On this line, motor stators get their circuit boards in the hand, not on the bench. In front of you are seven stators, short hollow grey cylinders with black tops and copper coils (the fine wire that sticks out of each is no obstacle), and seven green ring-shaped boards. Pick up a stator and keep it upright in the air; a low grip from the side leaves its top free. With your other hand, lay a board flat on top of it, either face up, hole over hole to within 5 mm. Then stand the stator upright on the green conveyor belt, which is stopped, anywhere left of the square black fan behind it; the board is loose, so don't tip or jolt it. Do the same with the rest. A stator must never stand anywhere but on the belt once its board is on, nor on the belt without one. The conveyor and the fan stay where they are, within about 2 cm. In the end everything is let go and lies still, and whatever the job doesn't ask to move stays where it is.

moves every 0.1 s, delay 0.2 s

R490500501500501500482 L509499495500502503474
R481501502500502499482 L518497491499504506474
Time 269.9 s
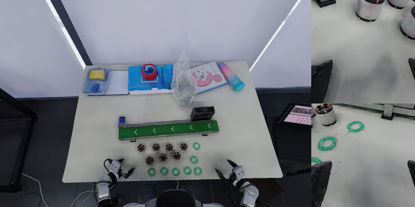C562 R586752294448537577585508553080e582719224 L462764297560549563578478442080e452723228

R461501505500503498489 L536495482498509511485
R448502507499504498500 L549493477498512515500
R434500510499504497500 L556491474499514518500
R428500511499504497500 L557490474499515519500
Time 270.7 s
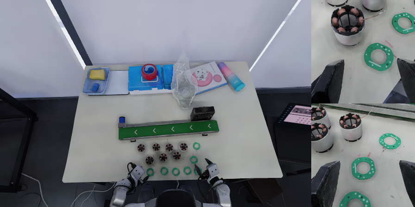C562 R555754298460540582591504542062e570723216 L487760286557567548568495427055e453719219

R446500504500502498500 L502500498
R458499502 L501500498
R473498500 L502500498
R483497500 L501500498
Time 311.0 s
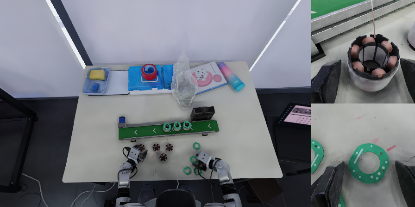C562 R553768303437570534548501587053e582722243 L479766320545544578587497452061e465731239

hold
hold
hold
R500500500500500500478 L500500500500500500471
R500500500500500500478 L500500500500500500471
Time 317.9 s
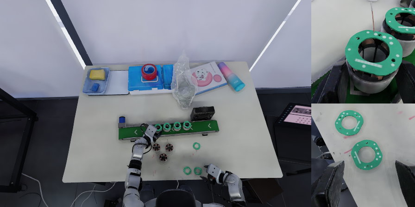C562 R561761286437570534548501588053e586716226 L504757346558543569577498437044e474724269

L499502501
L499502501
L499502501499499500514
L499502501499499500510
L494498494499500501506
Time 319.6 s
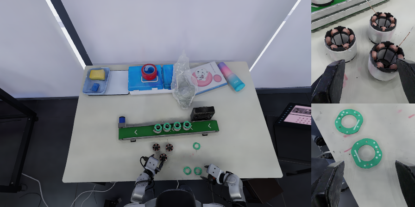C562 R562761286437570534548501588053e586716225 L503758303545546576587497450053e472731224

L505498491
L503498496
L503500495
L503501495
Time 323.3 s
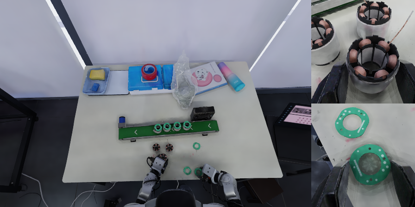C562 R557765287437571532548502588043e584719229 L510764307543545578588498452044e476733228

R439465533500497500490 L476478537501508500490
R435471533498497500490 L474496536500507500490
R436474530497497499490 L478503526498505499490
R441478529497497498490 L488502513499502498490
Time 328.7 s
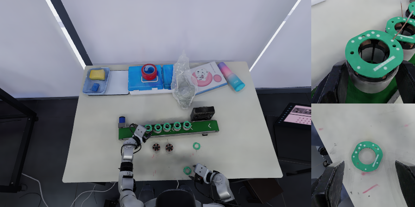C562 R546761286437570534547500588053e584719227 L489753345557543570578498437044e467724266

R503501497 L500503502
R502500498
hold
hold
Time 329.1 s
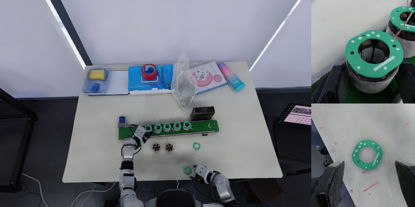C562 R547761286437570534548501588053e584719226 L489757345558543569577498437044e468723268

hold
hold
hold
hold
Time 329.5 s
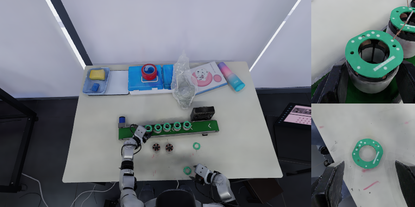C562 R547761286437570533548501588053e584719226 L489757345558543569577498437044e468723268

hold
L500501500499500500514
L500501500499500500510
L495497493499500500506
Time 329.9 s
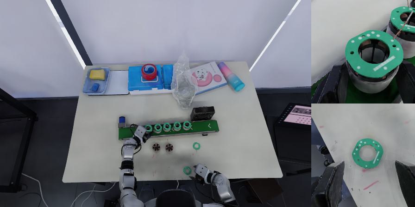C562 R547761286437570533548501588053e584718226 L489757345558543569577498437044e468723268

L490492487
L487486474501499499500
L486481465502497499500
L503485454503494499500
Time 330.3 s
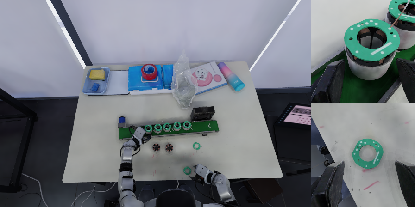C562 R547761286437570533548501588053e584718226 L488758343557546568578497437053e466724266

L518489449503491499500
L526493450503490499500
L525494455503491501500
L519495467503493502500
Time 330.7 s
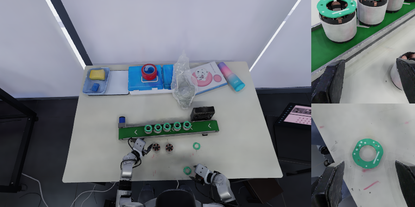C562 R547761286437570533548501588053e584718226 L488757327553546572582495443053e464731247

L515497475503496501500
L509498486
L505499493
L503498497
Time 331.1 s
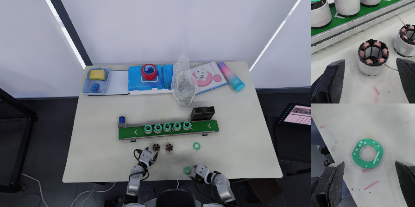C562 R547761286437570533548501588053e584718226 L495756313545544578587497451053e470733232

L502500497
L502500497
L502500497
L501500497
L501500498
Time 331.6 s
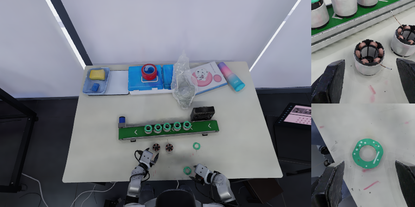C562 R547761286437570533548501588053e584718226 L496755313545544578587498451053e470732231

hold
hold
hold
hold
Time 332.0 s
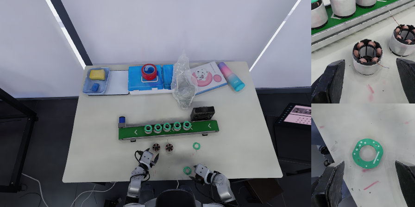C562 R547761286437570533548501588053e584719226 L496755312545543578587498451053e471732231

R494508503 L502510505500499500509
R489516506 L504519510500499500509
R487523506 L507526516499500500506
R489524504 L509527517
R493517501 L509524517
R496509500 L509522514
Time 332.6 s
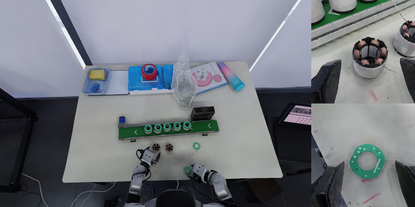C562 R544766288436569534548501588053e582721228 L498760316545543578587498451061e472733234

R498504499 L505514509
R498501500 L502507503
R498501500 L500502501
hold
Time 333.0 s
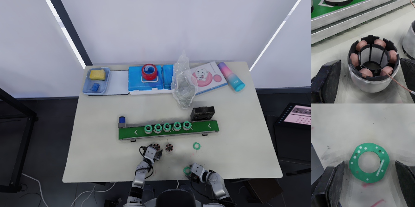C562 R543768288437570533548502588053e581722229 L500766321545544578587497451061e474734240

hold
hold
hold
hold
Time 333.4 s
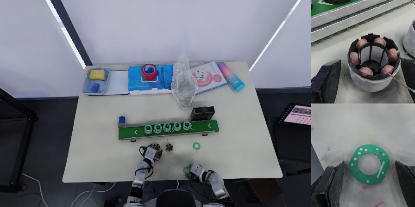C562 R543769288437570533548501588053e581722229 L500767321545544578587497451061e474734240

hold
hold
R500501499500501500478 L501500500500500500471
R500501499500501500478 L501500500500500500471
R500500499499500500487 L500500500500500500482
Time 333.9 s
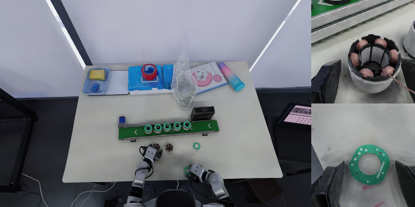C562 R543769288437570534548501588049e581722229 L501767321545544578587497451056e474734240

R500500499499500500490 L499500500500499501490
R500500499499500500490 L500500500500499501490
R500500499500500500490 L500500500500500501490
R501491499 L499490499
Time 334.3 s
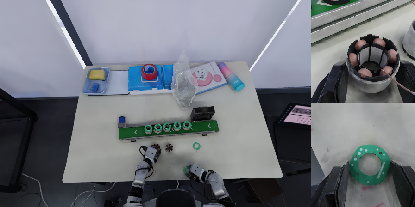C562 R543769288437570534548501588043e581722229 L501767321545544578587497451044e474734240

R502482499 L499480499
R493469508 L500463498501502499490
R482458520502499501490 L501451499502503499490
R467458530502497501490 L503462498501507499490
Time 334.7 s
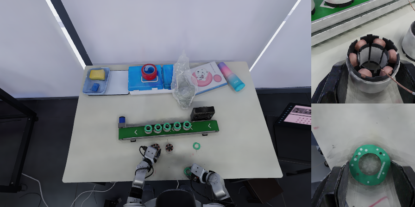C562 R543766287438571532548502588043e581722230 L500764320544546577587498452044e473734240

R459462534500496500490 L506479498500511499490
R453467534499496500490 L505492499500508499490
R453470533497497500490 L503496500501504498490
R457475530497497499490 L501497500
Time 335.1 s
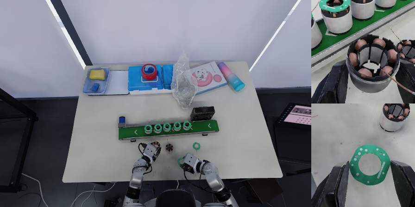C562 R534753297436569533545499589043e580724242 L501753320549545575584499446044e471733241

R463479529497498499490 L501497500
R473485522 L501497501
R480488518499499499490 L501497501
R490493511 L501498500
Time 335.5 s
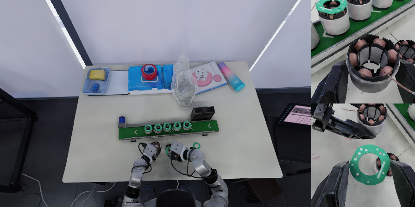C562 R516742309434570529541501591043e570723265 L501753320551545573582498443044e470733241

R495495507 L500498500
R498496504
R498495504
R498495503
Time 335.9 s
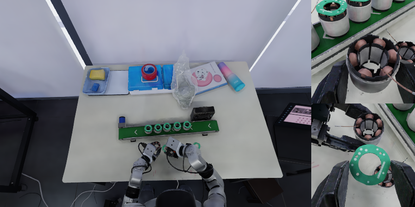C562 R513741312436571527541502591043e566721270 L501753320552544573582498443044e470733241

R498496502
R499497502
R499498501
hold
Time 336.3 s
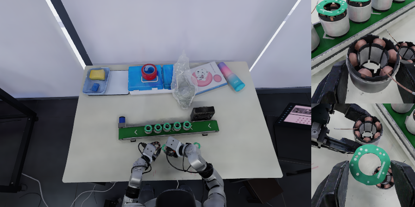C562 R512740312435571528540501592043e566720270 L501752320552544573582497443044e470733241

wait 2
R491500505
R481501509
R472504513
R470508514
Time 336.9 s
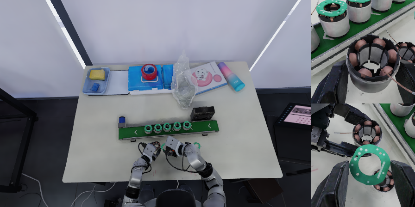C562 R511739313435570528540501592043e565720270 L501752320552544573582498443044e470733241

R479514511
R489519507
R497515504
R499508501
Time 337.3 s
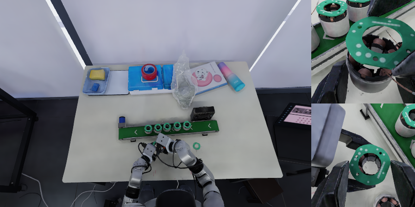C562 R500741317434570527540502592043e556719274 L501752320552544573582498443044e470733241

R500503500
R500502499
R500502499
R500502499
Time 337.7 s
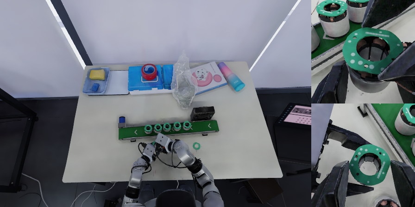C562 R500743318434570528540501592043e555720274 L501752320552544573582498443044e470733241

hold
hold
hold
hold
hold
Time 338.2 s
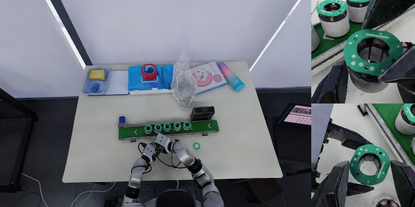C562 R500744317435571528540501592043e555720273 L501752320552544573582498443044e470733241

R500500500500500500514
R500500500500500500512
R506492498500500500508
R511484495
R530485489
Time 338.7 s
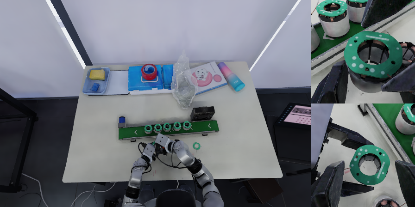C562 R500743317435571528540501592053e556720273 L501752320552544573582498443044e470733241

R546489485500501501500
R559504490500503502500 L492500503
R562513497501504503500 L484500505
R564519506502505503500 L467500510
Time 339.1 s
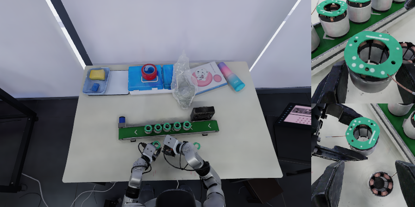C562 R513742314437572529542501591053e565720270 L501752320552544573582498443044e469733241

R565520511503505502500 L456500513
R566522513502506502500 L444499518
R568523512502507502500 L439498521
R565522511502507502500 L449499530
